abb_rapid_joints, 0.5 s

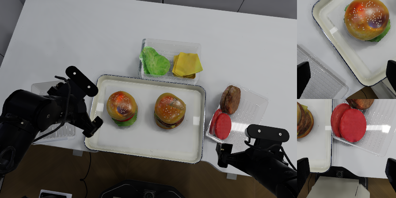R joints 24 63 -52 1 58 23, 230 -197 163, 39 15 -91, 3 -99 -15, 99. L joints -13 75 -64 -5 66 23, 279 212 158, 29 -9 -95, -56 -83 -9, 99. Camera 142 17 755, 30 5 -95, 15 -99 0
T_ROB_R: MoveAbsJ [24.3,62.7,-51.6,0.9,58.5,22.6], vmax, fine, tool0;
T_ROB_R: g_MoveTo 99.2;
T_ROB_L: MoveAbsJ [-12.8,75.3,-64.5,-4.8,65.8,22.9], vmax, fine, tool0;
T_ROB_L: g_MoveTo 99.2;

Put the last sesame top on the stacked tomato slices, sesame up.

T_ROB_R: g_MoveTo 99.8;
T_ROB_L: MoveAbsJ [-12.9,75.0,-64.9,-3.8,66.0,22.1], vmax, fine, tool0;
T_ROB_L: g_MoveTo 99.7;
